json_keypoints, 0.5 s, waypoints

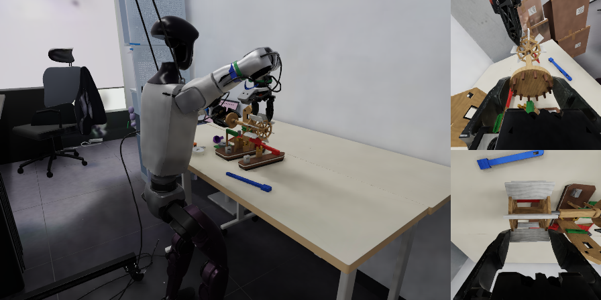R 276 -133 201, 13 1 -99, -2 100 1, 58. L 255 11 162, 12 -98 -18, -91 -4 -41, 62. Camera -405 -848 424, 55 76 -33, 81 -59 0
{"right": {"points": [259.6, -134.1, 319.5, 276.5, -171.9, 200.3, 274.8, -94.3, 200.8]}, "left": {"points": [240.4, 128.2, 183.3, 217.7, 9.5, 145.2, 292.2, 12.6, 178.5]}}

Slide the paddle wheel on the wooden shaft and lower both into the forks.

{"right": {"points": [260.4, -134.6, 319.4, 276.7, -166.2, 200.1, 274.8, -100.0, 200.7]}, "left": {"points": [240.7, 117.6, 182.8, 223.3, -1.1, 147.8, 286.8, 1.7, 176.7]}}
